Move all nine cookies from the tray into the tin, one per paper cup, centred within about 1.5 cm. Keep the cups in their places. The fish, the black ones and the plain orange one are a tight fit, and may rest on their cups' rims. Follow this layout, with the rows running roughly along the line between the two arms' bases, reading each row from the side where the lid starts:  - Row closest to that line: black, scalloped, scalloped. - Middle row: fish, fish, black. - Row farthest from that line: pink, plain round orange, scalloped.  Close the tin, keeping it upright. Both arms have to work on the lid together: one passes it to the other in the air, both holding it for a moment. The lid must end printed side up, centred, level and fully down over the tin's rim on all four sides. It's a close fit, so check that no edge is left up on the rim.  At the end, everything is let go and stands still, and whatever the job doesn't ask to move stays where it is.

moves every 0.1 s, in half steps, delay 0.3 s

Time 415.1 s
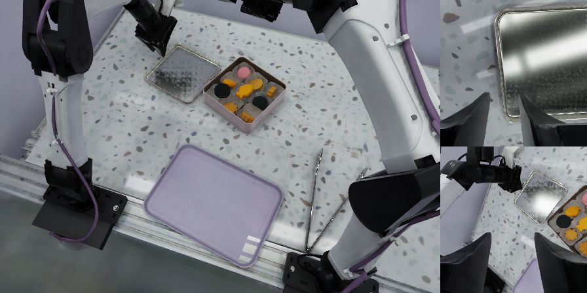C564 R506589371458546578581557510052 L454668416521593529581500442037

R499510503 L502492499
R499510503 L500494500
R499510503 L500494500
R501508502 L500492500
R501508502 L501492502
R501506502 L501492502
L501492502
L501492502
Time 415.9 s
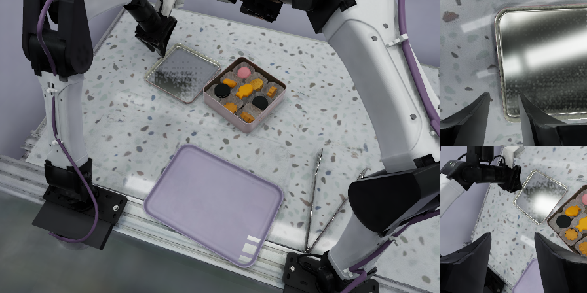C564 R506590371458547578581557510052 L454668416520593529582500442037

L501494502
hold
hold
hold
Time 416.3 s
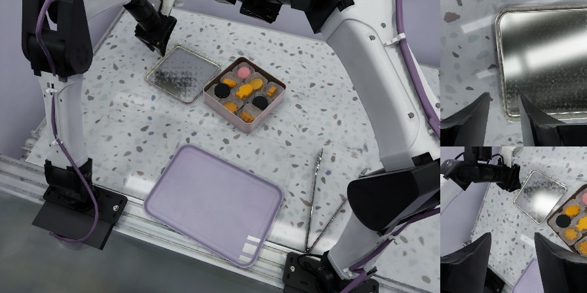C564 R506590371458547577582557510052 L454667416521593530582501442037

hold
R501512504499498496500
R501528510496498493500
R501576523487496481500
R504618532481494468500
R508660537476490453492
R512680536473486444492
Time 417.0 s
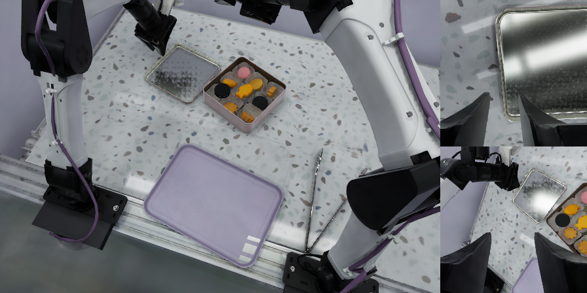C564 R505593372459550576582556508052 L454667416521593530582501442037

R513686534475480439473
R515682531478476436479
R518666530484474440470
R523650530487472443483
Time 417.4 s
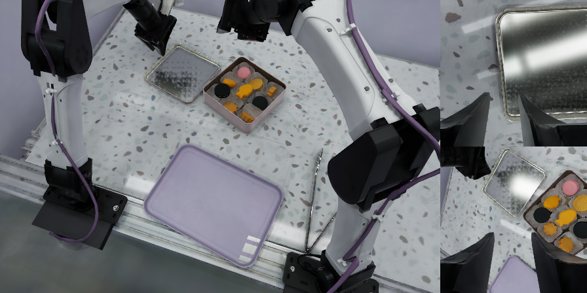C564 R506622378469570564593537505038 L454667416521593530582501442037

R523620524493476454482
R522598520497480465495
R515560514501486478500
R510536511504490488500
